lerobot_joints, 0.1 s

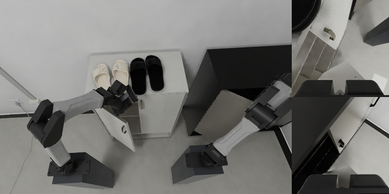R joints -52 118 86 -29 0 0, 281 -702 -42, 29 -37 -88, -79 -61 0, 0. L joints -42 104 69 -33 10 22, 268 81 -42, 16 -37 -91, -91 -41 0, 0. Camera -136 -44 827, 50 -2 -87, -5 -100 -1
{"right_j1.pos": -52.4, "right_j2.pos": 118.3, "right_j3.pos": 85.6, "right_j4.pos": -29.0, "right_j5.pos": 0.1, "right_j6.pos": 0.0, "right_grip.pos": 0, "left_j1.pos": -42.1, "left_j2.pos": 103.8, "left_j3.pos": 68.5, "left_j4.pos": -32.8, "left_j5.pos": 9.5, "left_j6.pos": 22.1, "left_grip.pos": 0}

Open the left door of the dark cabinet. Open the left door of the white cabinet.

{"right_j1.pos": -53.3, "right_j2.pos": 113.8, "right_j3.pos": 79.3, "right_j4.pos": -28.1, "right_j5.pos": 0.0, "right_j6.pos": 0.0, "right_grip.pos": 0, "left_j1.pos": -43.1, "left_j2.pos": 99.3, "left_j3.pos": 63.2, "left_j4.pos": -32.1, "left_j5.pos": 7.9, "left_j6.pos": 18.7, "left_grip.pos": 0}
